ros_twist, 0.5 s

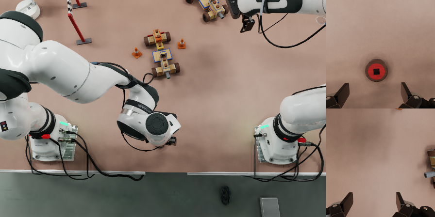R 466 -348 186, 0 0 -100, 97 24 0, 77. L -75 23 74, 1 -1 -100, -14 -99 0, 88. Camera -264 -1 1123, 31 1 -95, 1 -100 0

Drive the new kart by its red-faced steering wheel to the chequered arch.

right_twist: {linear: {x: 0.000, y: 0.000, z: 0.000}, angular: {x: 0.00, y: 0.00, z: 0.00}}
right_gripper: {position: 0.078}
left_twist: {linear: {x: 0.014, y: -0.002, z: -0.061}, angular: {x: 0.01, y: 0.01, z: 0.06}}
left_gripper: {position: 0.087}
